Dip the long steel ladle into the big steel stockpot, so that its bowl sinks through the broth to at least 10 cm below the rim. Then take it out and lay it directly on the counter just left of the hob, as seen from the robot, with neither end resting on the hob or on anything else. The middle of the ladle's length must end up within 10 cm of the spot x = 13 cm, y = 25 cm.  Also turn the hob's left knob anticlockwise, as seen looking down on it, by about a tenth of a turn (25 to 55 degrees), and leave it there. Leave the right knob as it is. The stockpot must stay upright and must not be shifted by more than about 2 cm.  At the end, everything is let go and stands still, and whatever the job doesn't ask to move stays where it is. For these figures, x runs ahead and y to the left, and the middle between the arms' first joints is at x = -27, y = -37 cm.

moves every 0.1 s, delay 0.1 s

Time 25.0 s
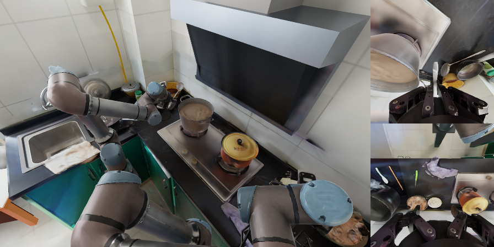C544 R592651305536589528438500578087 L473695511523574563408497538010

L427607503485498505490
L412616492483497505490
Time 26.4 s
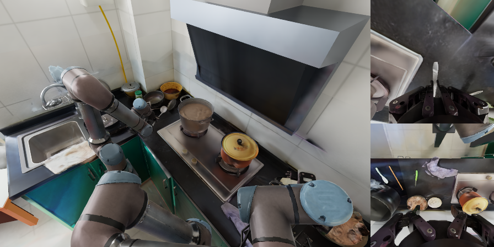C544 R592651305536589528438500578087 L439739506517588545406500535010

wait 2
L501504500
L501508500
L501512500
L500514500
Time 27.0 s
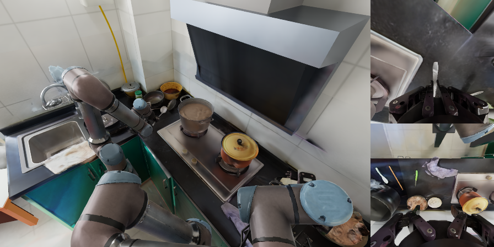C544 R592651305536589528438500578087 L440740507517588545406500535010

L500515500
L500516500
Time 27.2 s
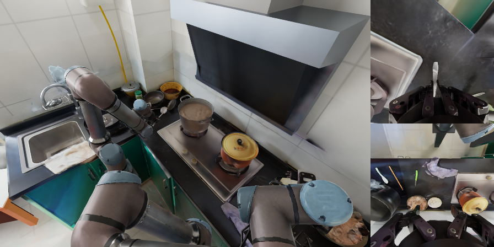C544 R592651305536589528438500578087 L440741507517588545406500535010

L500515500
L500514500
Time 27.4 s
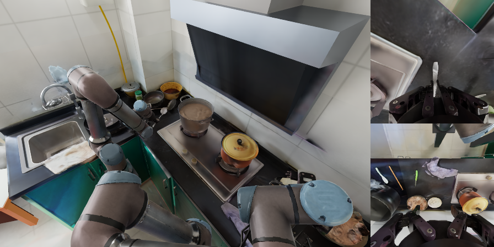C544 R592651305536589528438500578087 L440743507517588545406500535010

L500511500
L500509500
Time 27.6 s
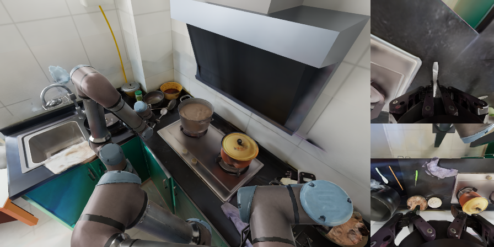C544 R592651305536589528438500578087 L440745507517588545406500535010

L500507500
L500505500
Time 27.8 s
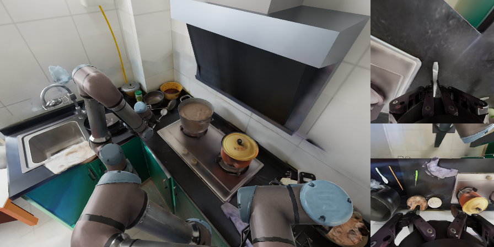C544 R592651305536589528438500578087 L440746507517588545406500535010

L500503500
hold
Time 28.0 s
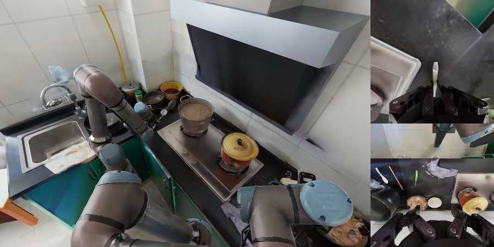C544 R592651305536589528438500578087 L440746507517588545406500535010

L500501500500500500519
L500500500500500500519
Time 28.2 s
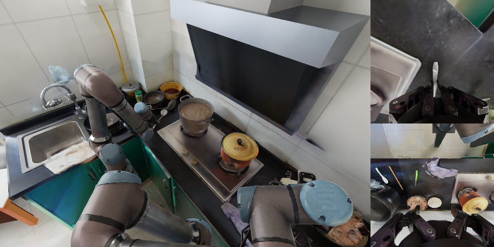C544 R592651305536589528438500578087 L440746507517588545406500535010

L500500500500500500519
L500500500500500500519
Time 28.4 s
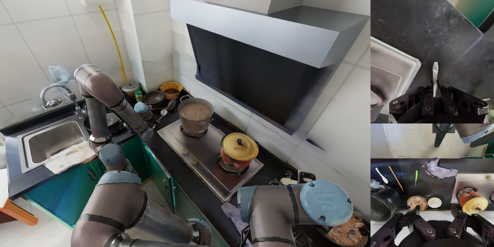C544 R592651305536589528438500578087 L440747507517588545406500535017

L500498500500500500516
L500495500
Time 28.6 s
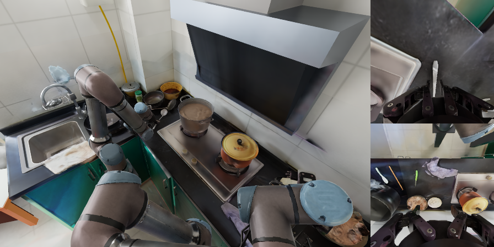C544 R592651305536589528438500578087 L440747507517588545406500535029

L500490500500500500510
L500484500500500500510
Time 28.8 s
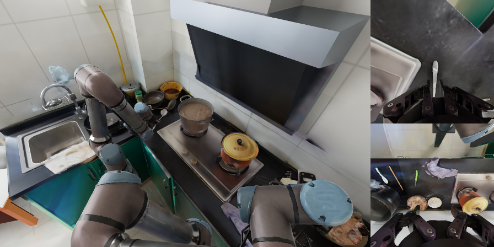C544 R592651305536589528438500578087 L439746506517588545406500535032

L500480500500500500507
L500477501500500500506
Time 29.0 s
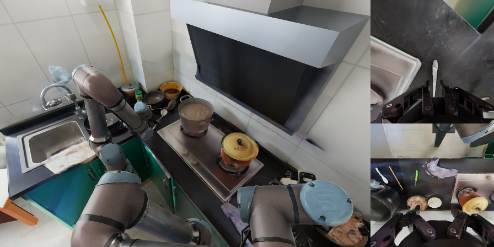C544 R592651305536589528438500578087 L439744506517588545406500535038

L500475501
L501474501
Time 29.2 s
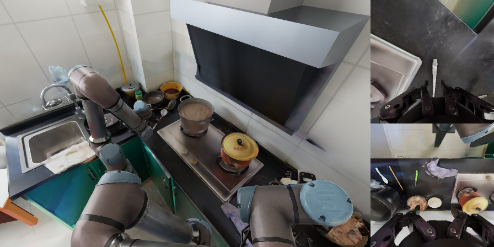C544 R592651305536589528438500578087 L439742506517588545406500535039

L501474501
L500474501
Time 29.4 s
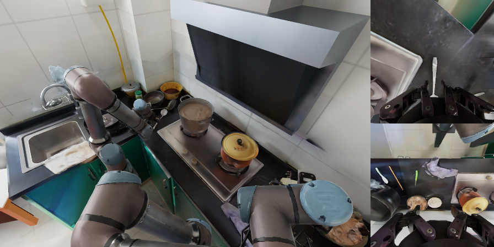C544 R592651305536589528438500578087 L439739506517588545406500535039

L500474500
L500475500
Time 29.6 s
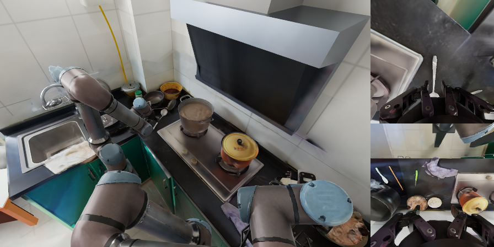C544 R592651305536589528438500578087 L439736506517588545406500535039

L500481500
L500486500
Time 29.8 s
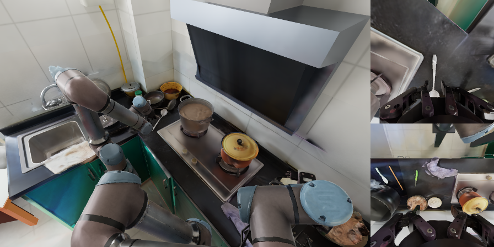C544 R592651305536589528438500578087 L439733506517588545406500535039

L501491501
L501495501
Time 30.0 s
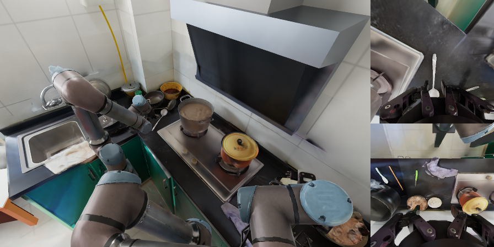C544 R592651305536589528438500578087 L439732506517588545406500535039

L501497501
L501498501
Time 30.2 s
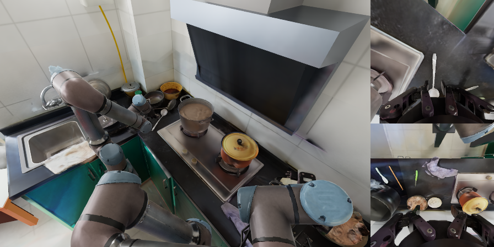C544 R592651305536589528438500578087 L439732506517588545406500535039

hold
hold
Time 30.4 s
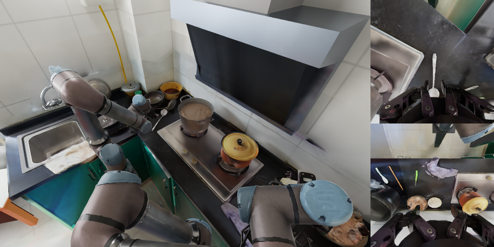C544 R592651305536589528438500578087 L440731507517588545406500535039

hold
hold
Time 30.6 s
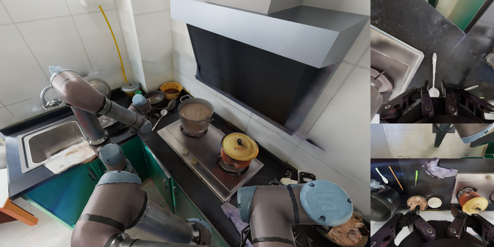C544 R592651305536589528438500578087 L440731507517588545406500535039

hold
hold
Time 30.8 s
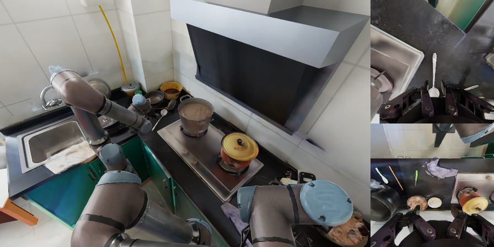C544 R592651305536589528438500578087 L440731507517588545406500535039

hold
hold
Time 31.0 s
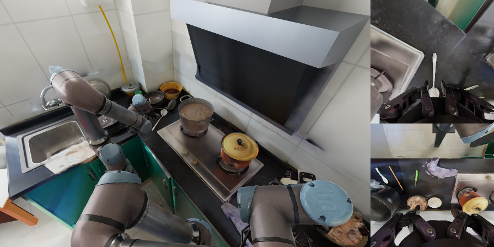C544 R592651305536589528438500578087 L440731507517588545406500535039

hold
hold
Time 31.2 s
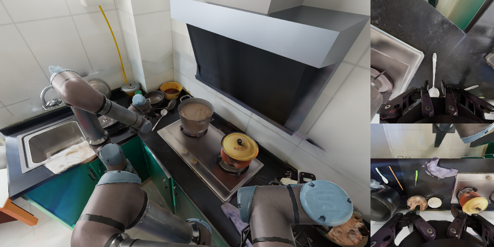C544 R592651305536589528438500578087 L440731507517588545406500535039

hold
hold
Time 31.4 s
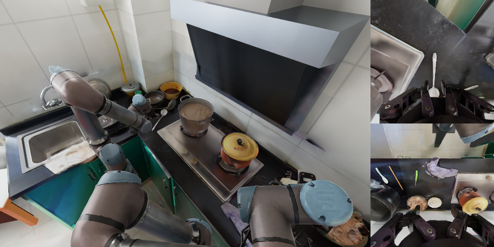C544 R592651305536589528438500578087 L440731507517588545406500535039

hold
hold
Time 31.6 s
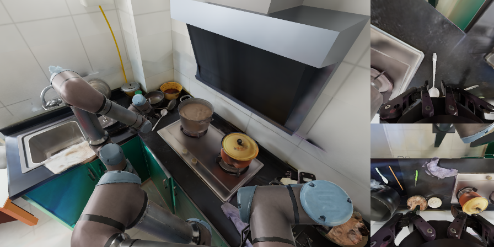C544 R592651305536589528438500578087 L440731507517588545406500535039

done
